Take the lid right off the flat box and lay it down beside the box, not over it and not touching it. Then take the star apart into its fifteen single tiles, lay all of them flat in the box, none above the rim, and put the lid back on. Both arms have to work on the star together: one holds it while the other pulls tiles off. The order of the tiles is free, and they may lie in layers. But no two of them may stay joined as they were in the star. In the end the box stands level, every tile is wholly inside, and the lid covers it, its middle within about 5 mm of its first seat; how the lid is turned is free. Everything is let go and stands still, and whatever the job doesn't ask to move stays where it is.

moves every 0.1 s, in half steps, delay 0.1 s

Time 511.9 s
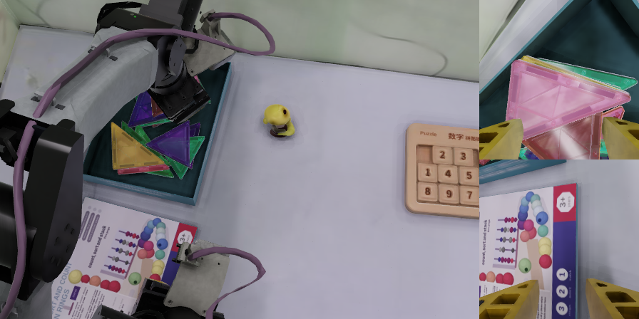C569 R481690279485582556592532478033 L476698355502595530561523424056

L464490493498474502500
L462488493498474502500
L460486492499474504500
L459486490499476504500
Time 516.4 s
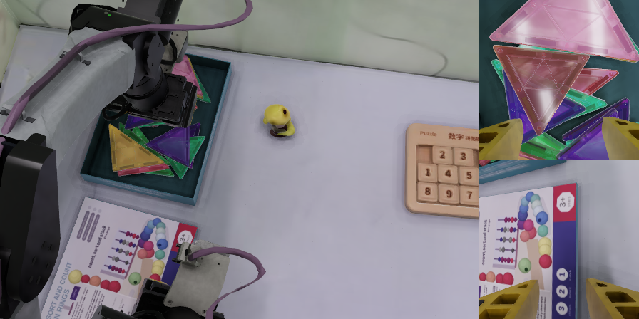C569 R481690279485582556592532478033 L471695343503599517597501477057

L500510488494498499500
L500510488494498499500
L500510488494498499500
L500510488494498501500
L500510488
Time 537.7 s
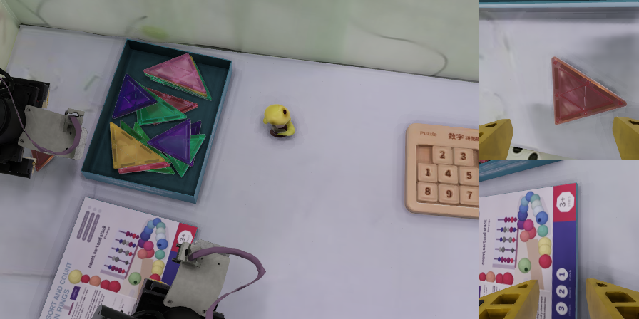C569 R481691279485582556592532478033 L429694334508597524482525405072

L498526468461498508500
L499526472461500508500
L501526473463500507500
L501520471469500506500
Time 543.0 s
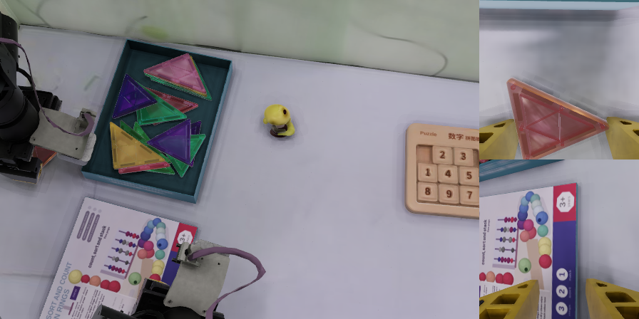C569 R481691279485582556592532478033 L429702330504600497481498402061

L522414508504486501500
L547412513506480501500
L567418511506476501500
L560438505504478501500
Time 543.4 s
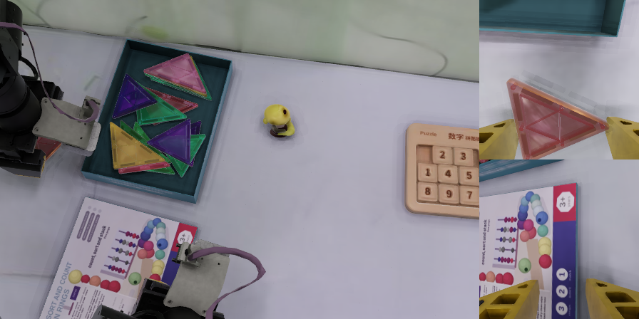C569 R481691279485582556592532478033 L433695330504600496486497401061

L565454501504478501500
L570460505506476501500
L565460510508478500500
L574464514510478500500
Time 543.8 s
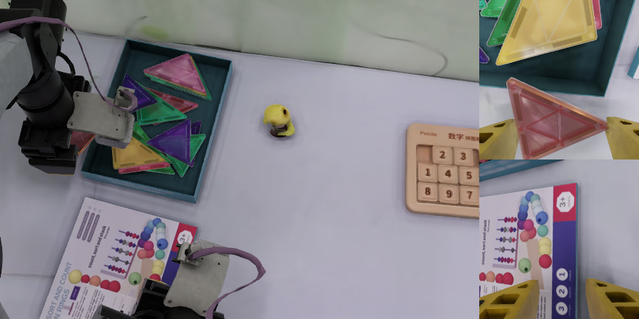C569 R481691279485582556592532478033 L447692329504600494494494400061

L577466518510476500500
L569470517512476500500
L575476518510476498500
L574486516510476498500
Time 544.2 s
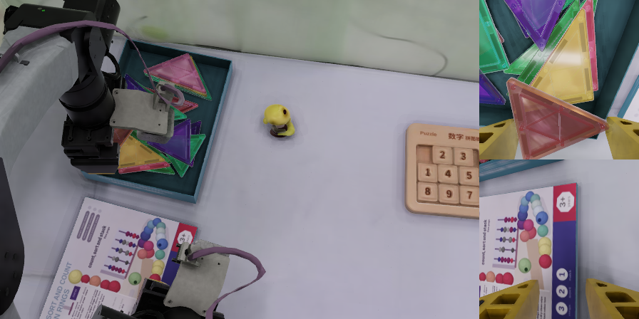C569 R481691279485582556592532478033 L457690329503600495501495400061

L569488519510478498500
L565498520508480498500
L555504522508480498500
L547506523508480498500
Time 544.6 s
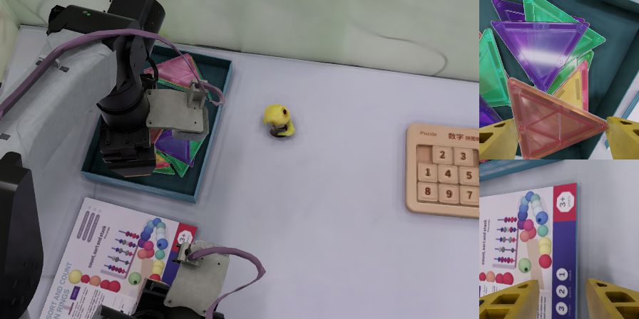C569 R481691279485582556592532478033 L467690329503600497509496400061

L541502523508484498500
L529496525508488498500
L525496526510488498500
L523498526510490498500
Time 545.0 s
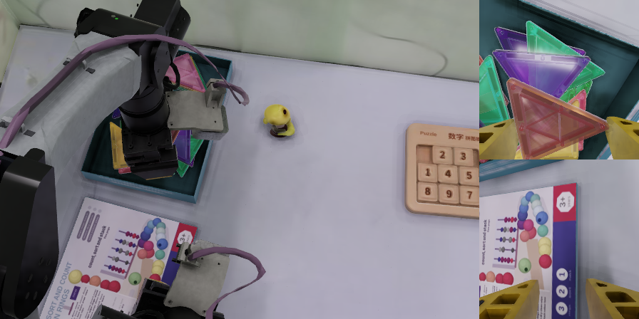C569 R481691279485582556592532478033 L472692328503600496515496401061

L525500524508490498500
L525502522508492498500
L526506519506492497500
L530506517506494497500
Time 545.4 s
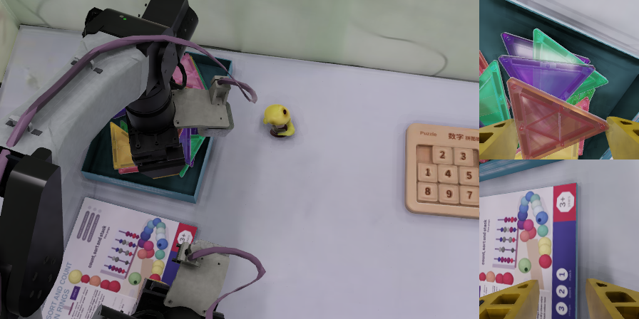C569 R481691279485582556592532478033 L474693329502600497519497402061

L526506517505494495500
L523502516505496495500
L520500517505498495500
L518500517505498495500
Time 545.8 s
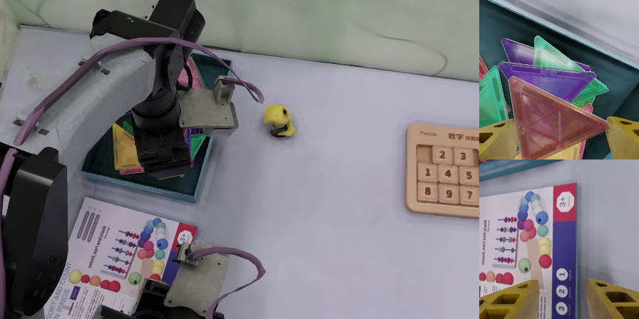C569 R481691279485582556592532478033 L475693329501600498521497402061

L518500517505500495500
L517500515505500495500
L517500513503500495500
L512498510
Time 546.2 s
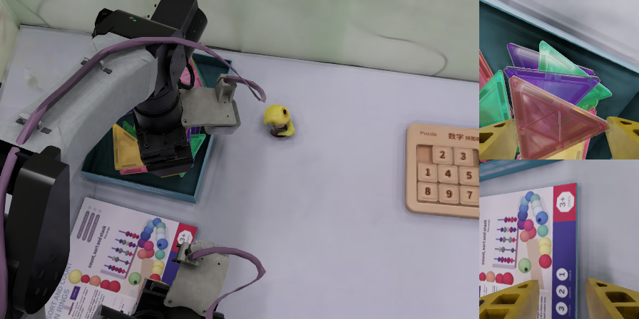C569 R481691279485582556592532478033 L476694330502600499521499402061

L507498507
L500496502
L498494502
L496494503
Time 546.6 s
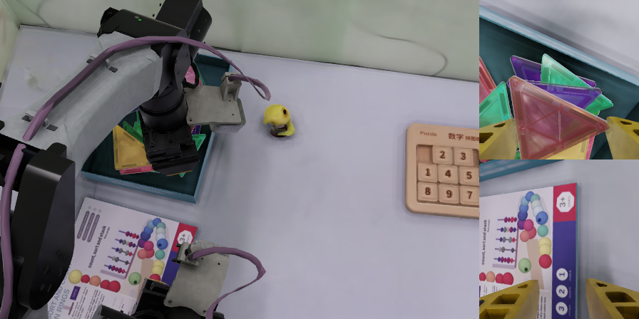C569 R481691279485582556592532478033 L478694331504600499521498402061

L496494503
L496494503
L496496501
L498496500
L498496500
L498496500
L498496500
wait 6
L500504500
L500510498
L500510498
L497514494
L497520493
L494522491
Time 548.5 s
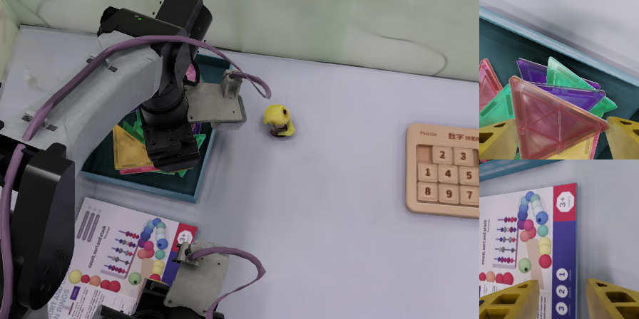C569 R481691279485582556592532478033 L478694332504600500521499402061

L495522493
L497518493
L497516493
L496516491
